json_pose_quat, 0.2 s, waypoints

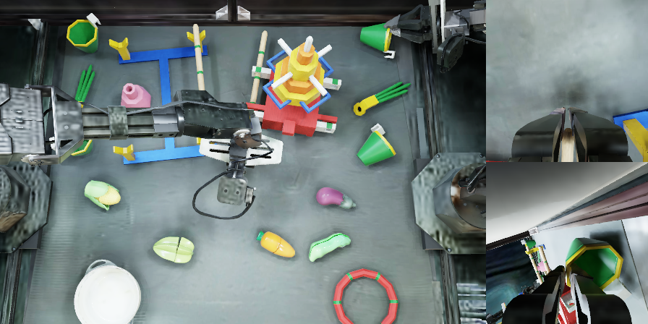R 379 -342 62, 12 89 -44, -31 -39 -87, 3. L 82 -25 32, -7 -2 -100, 13 99 -3, 1. Camera -151 -21 908, 26 0 -97, 0 -100 0
{"right": {"position": [0.379, -0.342, 0.062], "rotation": [0.528, -0.833, 0.164, 0.032], "gripper": 0.003}, "left": {"position": [0.082, -0.025, 0.032], "rotation": [0.033, -0.067, -0.997, 0.012], "gripper": 0.001}}

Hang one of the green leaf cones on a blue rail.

{"right": {"position": [0.380, -0.342, 0.071], "rotation": [0.525, -0.835, 0.163, 0.030], "gripper": 0.000}, "left": {"position": [0.083, -0.025, 0.032], "rotation": [0.031, -0.064, -0.997, 0.010]}}
